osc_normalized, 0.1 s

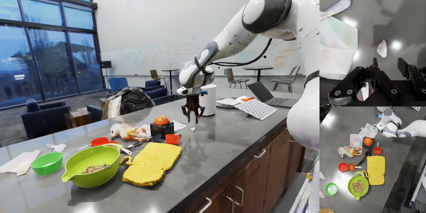R 608 -254 64, 1 0 -100, -95 -31 -1, 46. Camera 27 482 412, 74 -62 -26, -65 -75 -7

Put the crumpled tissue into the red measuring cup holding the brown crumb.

[0.001, 0.000, 0.006, 0.000, 0.000, 0.000, -0.03]
